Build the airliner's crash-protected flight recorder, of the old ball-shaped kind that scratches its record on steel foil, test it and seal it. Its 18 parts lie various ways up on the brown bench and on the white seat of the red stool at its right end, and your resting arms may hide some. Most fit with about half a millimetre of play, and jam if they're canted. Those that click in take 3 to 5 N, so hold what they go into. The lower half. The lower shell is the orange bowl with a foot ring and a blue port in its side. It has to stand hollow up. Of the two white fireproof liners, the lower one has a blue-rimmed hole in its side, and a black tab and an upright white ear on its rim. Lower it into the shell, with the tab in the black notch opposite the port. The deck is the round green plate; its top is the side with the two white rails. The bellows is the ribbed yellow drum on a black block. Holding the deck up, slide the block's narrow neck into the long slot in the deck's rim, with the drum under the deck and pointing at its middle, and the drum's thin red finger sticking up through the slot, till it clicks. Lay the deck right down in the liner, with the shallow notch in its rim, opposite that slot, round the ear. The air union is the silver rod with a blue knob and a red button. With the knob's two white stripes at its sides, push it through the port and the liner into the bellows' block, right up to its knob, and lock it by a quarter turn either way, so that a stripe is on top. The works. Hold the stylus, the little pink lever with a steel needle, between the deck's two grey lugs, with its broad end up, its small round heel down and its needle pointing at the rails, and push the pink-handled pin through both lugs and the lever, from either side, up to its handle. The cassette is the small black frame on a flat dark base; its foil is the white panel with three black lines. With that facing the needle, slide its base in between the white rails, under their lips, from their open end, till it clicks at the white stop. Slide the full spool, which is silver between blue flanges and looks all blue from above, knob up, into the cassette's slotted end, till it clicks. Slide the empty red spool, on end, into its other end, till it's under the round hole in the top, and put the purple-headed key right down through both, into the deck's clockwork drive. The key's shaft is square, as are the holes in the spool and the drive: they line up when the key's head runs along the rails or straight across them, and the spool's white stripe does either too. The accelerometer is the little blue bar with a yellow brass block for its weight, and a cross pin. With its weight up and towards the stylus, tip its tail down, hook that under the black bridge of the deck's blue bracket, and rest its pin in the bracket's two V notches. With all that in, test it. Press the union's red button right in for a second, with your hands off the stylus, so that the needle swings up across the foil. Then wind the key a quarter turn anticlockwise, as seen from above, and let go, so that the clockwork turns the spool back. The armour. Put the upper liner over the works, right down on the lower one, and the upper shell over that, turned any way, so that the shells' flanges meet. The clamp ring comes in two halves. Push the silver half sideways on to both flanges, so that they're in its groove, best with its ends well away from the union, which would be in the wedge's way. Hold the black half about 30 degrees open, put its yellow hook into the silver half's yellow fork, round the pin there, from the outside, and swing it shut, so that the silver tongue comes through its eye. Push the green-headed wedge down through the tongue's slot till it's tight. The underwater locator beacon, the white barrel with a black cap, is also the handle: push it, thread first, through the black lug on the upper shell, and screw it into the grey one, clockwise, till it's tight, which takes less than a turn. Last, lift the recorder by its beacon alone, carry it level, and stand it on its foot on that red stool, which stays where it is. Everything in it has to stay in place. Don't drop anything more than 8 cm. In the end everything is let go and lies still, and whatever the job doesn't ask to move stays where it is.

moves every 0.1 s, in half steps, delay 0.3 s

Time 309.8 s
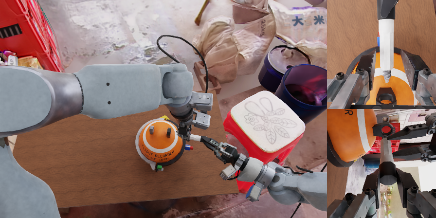C561 R534684325420503560499400503022e643609262 L519680323519598494481497402033e440561285

R496500499504502499490 L457474509499500494500
R492500499510504497490 L440482510497502490500
R488502496510502497490 L440486512497498490500
R489502494 L440494510497498490500
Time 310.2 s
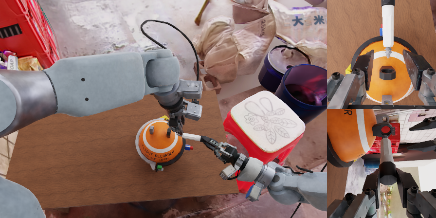C561 R534683325421502561498400502022e643609262 L511671325523597493481498402039e432558280

R493500495 L436500510498500488500
R496500498 L438502512497498490500
R496500498 L451510508497500492500e468510486
L459516507497500494500
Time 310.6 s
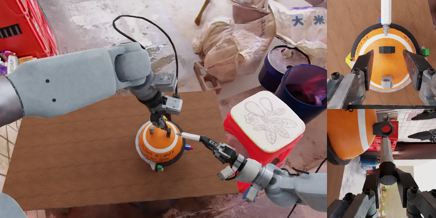C561 R533683325422500562497400497022e643610264 L498669329531595492481498402039e421560276

L461518507499498496500
L471514506499498496500
L481510504
L486510502498500498500
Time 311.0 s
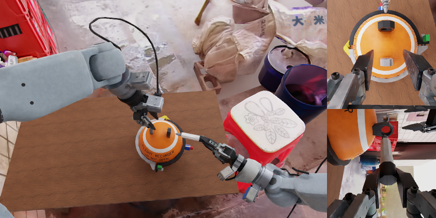C561 R533683325422500562497400497022e643610264 L488672330536593491481498402039e414563273

L488510502
L488510502
L490508503500500498500
L490508503
